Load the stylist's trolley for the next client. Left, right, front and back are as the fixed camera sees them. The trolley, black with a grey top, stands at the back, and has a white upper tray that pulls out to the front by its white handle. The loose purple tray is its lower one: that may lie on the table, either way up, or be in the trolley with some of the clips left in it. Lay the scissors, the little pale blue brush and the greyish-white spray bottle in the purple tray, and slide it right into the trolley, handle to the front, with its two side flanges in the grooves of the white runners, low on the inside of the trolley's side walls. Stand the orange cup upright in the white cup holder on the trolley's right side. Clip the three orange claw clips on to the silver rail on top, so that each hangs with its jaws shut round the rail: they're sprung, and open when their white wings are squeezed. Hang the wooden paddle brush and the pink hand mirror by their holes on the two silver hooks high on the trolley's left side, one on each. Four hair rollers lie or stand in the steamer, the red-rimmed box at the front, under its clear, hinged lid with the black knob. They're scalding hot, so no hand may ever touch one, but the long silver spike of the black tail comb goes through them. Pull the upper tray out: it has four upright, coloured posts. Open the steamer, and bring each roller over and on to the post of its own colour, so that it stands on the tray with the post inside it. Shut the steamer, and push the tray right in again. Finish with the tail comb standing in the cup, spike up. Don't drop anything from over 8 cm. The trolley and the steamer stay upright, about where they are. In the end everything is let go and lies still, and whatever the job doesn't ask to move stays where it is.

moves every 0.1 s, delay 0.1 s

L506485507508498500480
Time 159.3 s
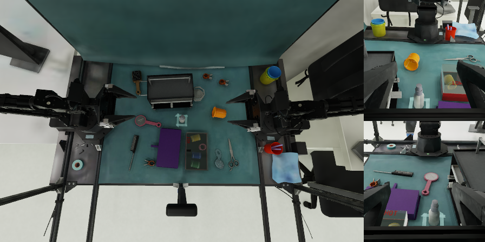C578 R543626288401511497497499600067 L458621291600506501501496400066

L512470515516496500480
L516460521522494501489
L517460523523494502500
L516466523523494504500
L515471524522494505500
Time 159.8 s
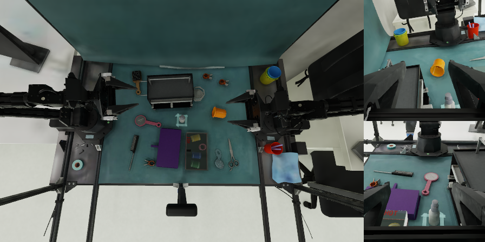C578 R543626288401511497497499600067 L463611298599509509507522403047

L514477525521495507500
L514479525521495508500
L513484525519496510500
L512487526518497510500
L510491527517497511500
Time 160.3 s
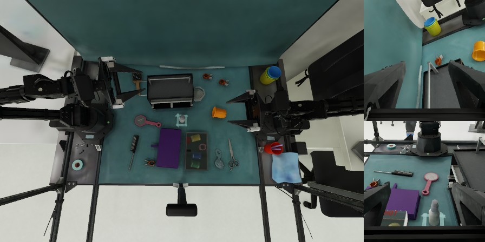C578 R543626288401511497497499600067 L469605309596519521508555417047

L508495527515497512500
L507499527515498513500
L506503527515499514500
L503506527514499515500
L502509526513499516500
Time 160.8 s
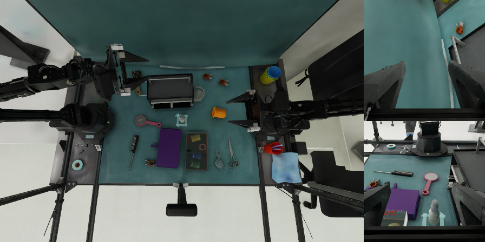C578 R543626289401511497497499600067 L472608321589534530494575434047

L499513526512501517500
L498516526512502518500
L495519526510502518500
L494521524509502518500
L492523522508503518500
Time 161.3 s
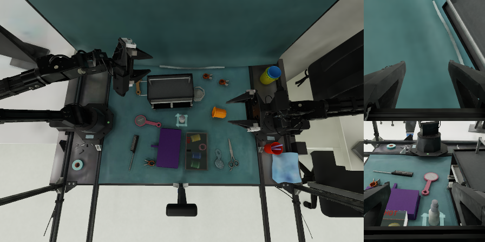C578 R543626289401511497497499600067 L471619333576554536468580449047

L490525521507504519500
L493513514504503512500
L492514513502503511500
L490519513502504514500
L492515511502503511500
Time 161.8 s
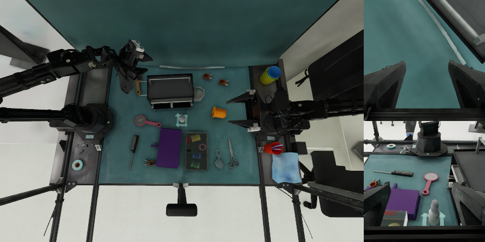C578 R543626289401511497497499600067 L466631340562570536444571458047

L490516510501504511500
L487521511501505514500
L488517510500504511500
L487519508499505511500
L485523508498506513500
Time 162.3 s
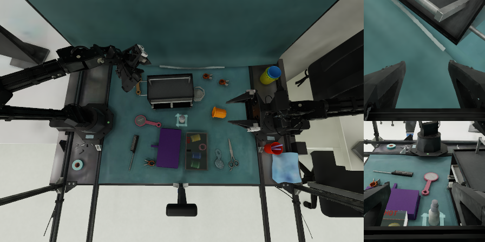C578 R543626289401511497497499600067 L461643344548582533427557463047

L487520506498504512500
L484522504497505512500
L481526503496507514500
L483522503497505512500
L481523501495505512500
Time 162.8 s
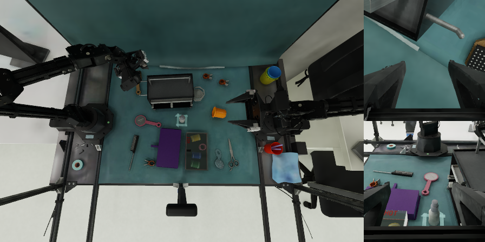C578 R543626289401511497497499600067 L454654347532591525413539469047

L478528500494507514500
L481523500494506511500
L481522498494506511500
L481521497493506510500
L481521496493505510500
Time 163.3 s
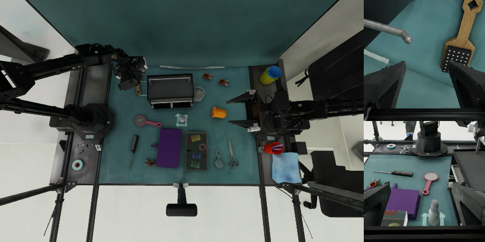C578 R543626289401511497497499600067 L446666347517598515405520475047

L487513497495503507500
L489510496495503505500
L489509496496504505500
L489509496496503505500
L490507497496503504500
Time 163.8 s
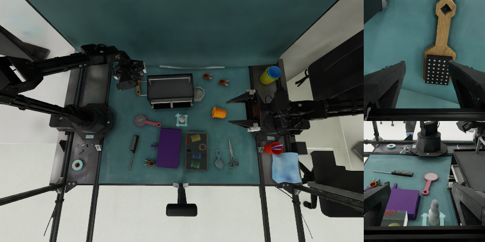C578 R543626289401511497497499600067 L441672347507600506402508480047

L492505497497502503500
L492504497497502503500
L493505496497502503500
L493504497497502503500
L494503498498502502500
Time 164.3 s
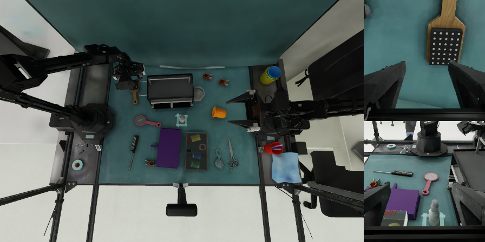C578 R543626289401511497497499600067 L438676346502600501402502483047

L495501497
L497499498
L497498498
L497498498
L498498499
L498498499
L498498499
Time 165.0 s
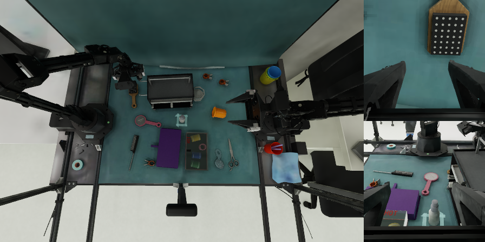C578 R543626289401511497497499600067 L437677346501600500401500484047

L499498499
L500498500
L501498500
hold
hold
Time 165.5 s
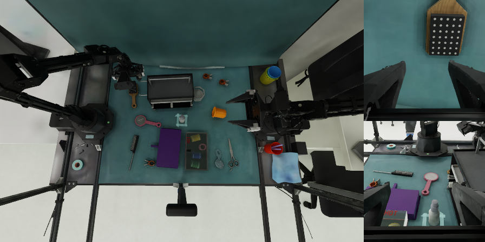C578 R543626289401511497497499600067 L436677345500600500401500484047

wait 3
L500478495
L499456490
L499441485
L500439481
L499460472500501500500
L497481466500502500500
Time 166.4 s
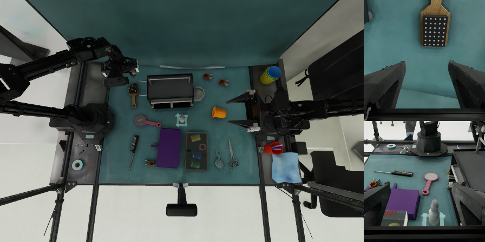C578 R543626289401511497497499600067 L434658339500600499401500484047

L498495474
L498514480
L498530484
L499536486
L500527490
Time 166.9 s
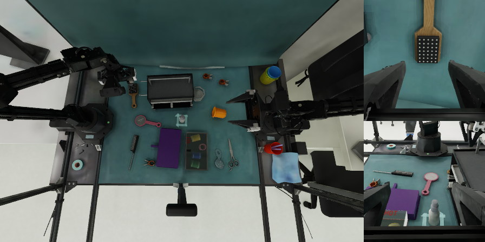C578 R543626289401511497497499600067 L433660329501600500401500485047

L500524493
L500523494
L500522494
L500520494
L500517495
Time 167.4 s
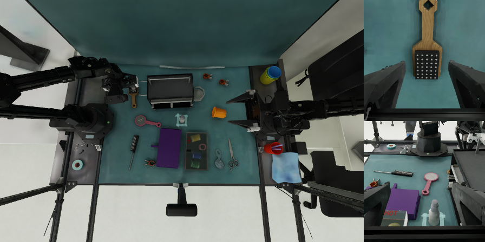C578 R543626289401511497497499600067 L433669327501600500401501486047

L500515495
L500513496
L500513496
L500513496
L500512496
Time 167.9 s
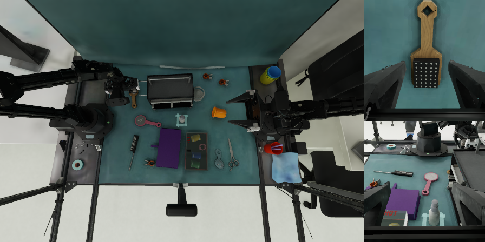C578 R543626289401511497497499600067 L433674326501600500401501486047

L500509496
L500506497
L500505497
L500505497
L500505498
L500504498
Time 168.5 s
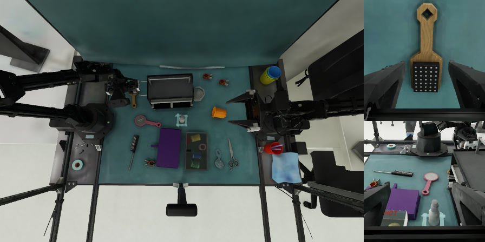C578 R543626289401511497497499600067 L433675325501600500401501486047

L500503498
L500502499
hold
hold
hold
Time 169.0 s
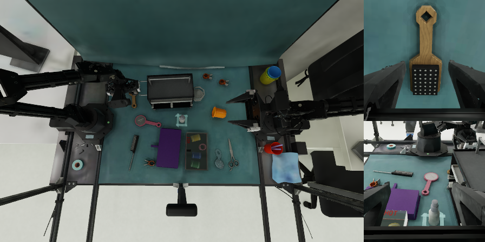C578 R543626289401511497497499600067 L433676325500600499401500486047

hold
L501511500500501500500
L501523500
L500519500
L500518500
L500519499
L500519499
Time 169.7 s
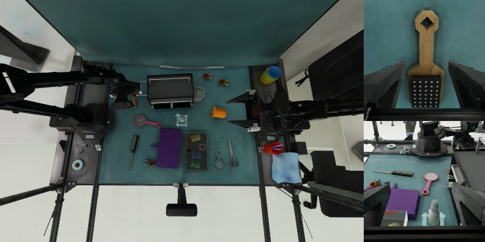C578 R543626289401511497497499600067 L433684325500600499401500486047

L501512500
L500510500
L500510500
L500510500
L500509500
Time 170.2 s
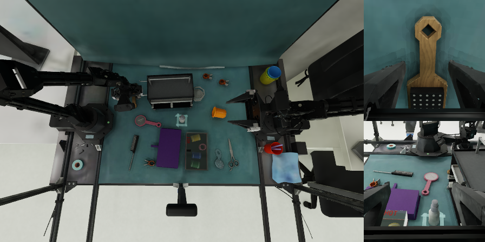C578 R543626289401511497497499600067 L433690325500600499401500486047

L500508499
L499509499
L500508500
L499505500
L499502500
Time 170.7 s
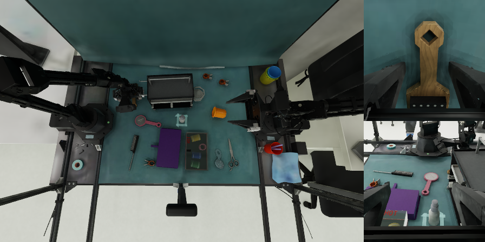C578 R543626289401511497497499600067 L433694325500600499401500486047

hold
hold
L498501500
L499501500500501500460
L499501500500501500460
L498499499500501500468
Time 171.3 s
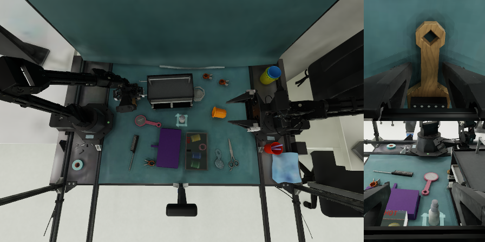C578 R543626289401511497497499600067 L433694325500600499401500486025

L499498499501502500483
L498498500501501500484
L499498500500501500484
L499498500
L499498500
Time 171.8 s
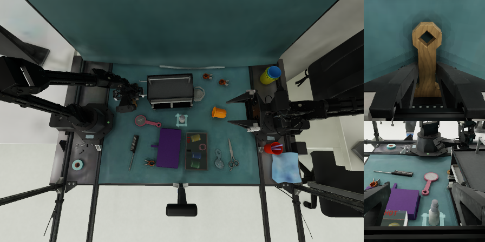C578 R543626289401511497497499600067 L433694324500600499401500487018

hold
hold
hold
hold
hold
L500484501500499499490
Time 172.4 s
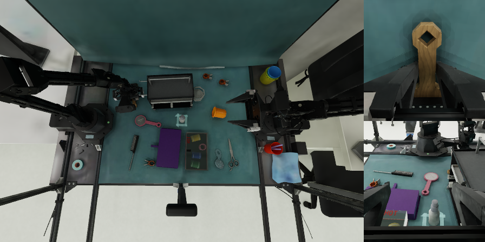C578 R543626289401511497497499600067 L433693324500600499401500487018

L500468501499497498490
L503468503496492494490
L506474505493487490490
L507482507491484488490
L508484507490482487490
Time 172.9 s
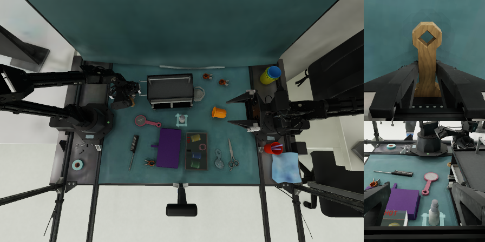C578 R543626289401511497497499600067 L433684324507600493403506478018

L509486507490482487490
L509486507490482487490
L508487507490482487490
L508487507490482487490
L507487506490482487490
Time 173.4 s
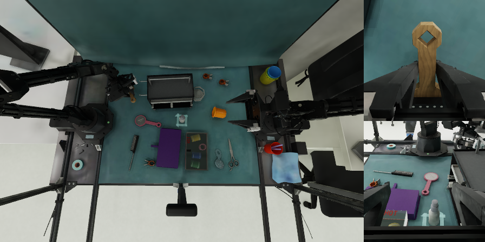C578 R543626289401511497497499600067 L435678326529594483414518453018

L506487505489483487490
L505488504489483487490
L506488505489482487490
L506488505489482488490
L506488504489482488490
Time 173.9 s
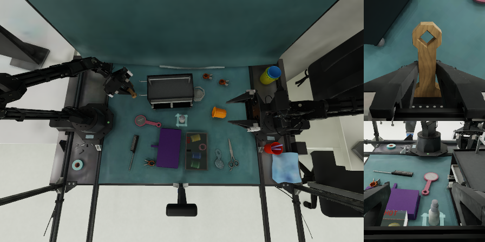C578 R543626289401511497497499600067 L437673328551584480432524430018

L506488505489483487490
L505488505489483487490
L505488506489482487490
L505488505489482487490
L505487506489483487490
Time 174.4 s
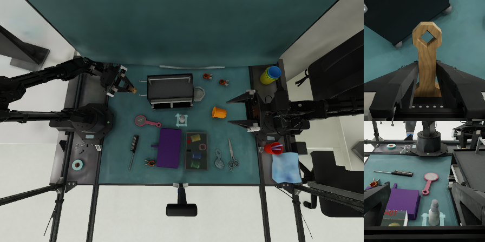C578 R543626289401511497497499600067 L438668329570570483456522413018

L505487506488483487490
L505487506489483487490
L505487506489482487490
L505487507489482487490
L504487507488482486490
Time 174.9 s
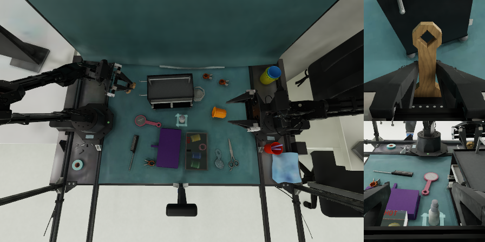C578 R543626289401511497497499600067 L440663331584553493482514403018

L504488506488482486490
L504487507488482486490
L503491505492488491490
L502495504495494495490
L500498503497497498490
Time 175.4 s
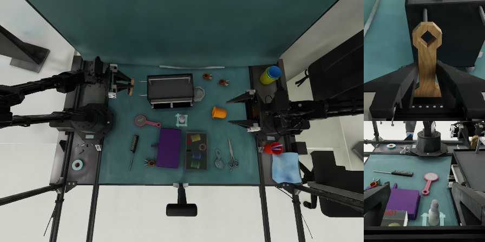C578 R543626289401511497497499600067 L442659332592539505505502400018

L500499503498498499490
L500499503498498499490
L500499503
L500500502
hold
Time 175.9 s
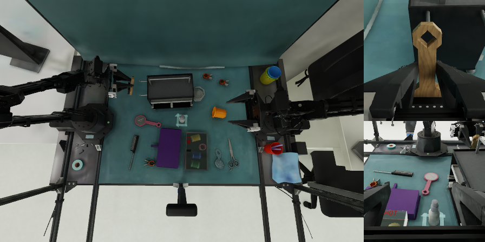C578 R543626289401511497497499600067 L442658333592538506507501400017

hold
hold
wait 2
L504502499
L508504500500501502490
L512506499
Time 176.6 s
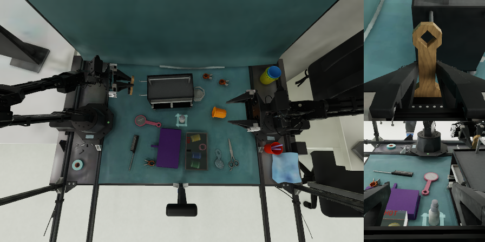C578 R543626289401511497497499600067 L442659333592538507508500400018

L515506498501502502490
L514505501
L514505502502501499490
L514504502502501494490
L514504502502501490490
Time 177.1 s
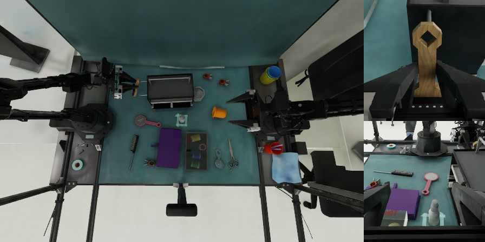C578 R543626289401511497497499600067 L447662333592538506508499400018

L510503500501501493490
L509503499500500492490
L509502499501500491490
L508503498501500491490
L508502499500500491490
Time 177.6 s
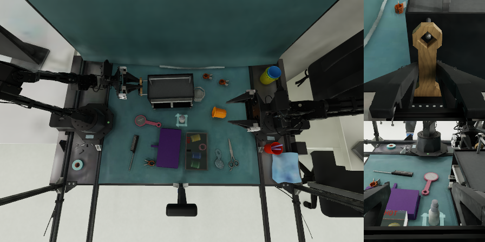C578 R543626289401511497497499600067 L452663334597524507507500400018

L508502498500501491490
L509501498501501490490
L507500498501500493490
L504500498501500496490
L502499498
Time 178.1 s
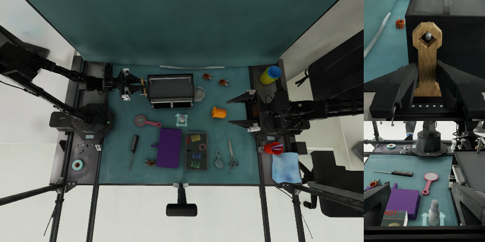C578 R543626289401511497497499600067 L454664334599512507508499400018

L501499498
L501499498
L501499497
L501499498
hold
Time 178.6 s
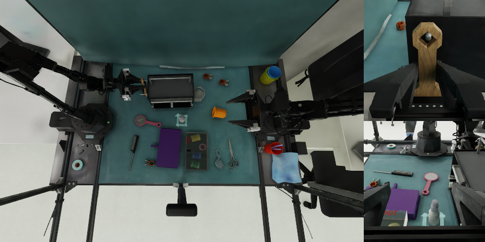C578 R543626289401511497497499600067 L455664334599511508508499400018

L501499498
L501499498
hold
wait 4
L500500500500500500530
L500500500499500500530
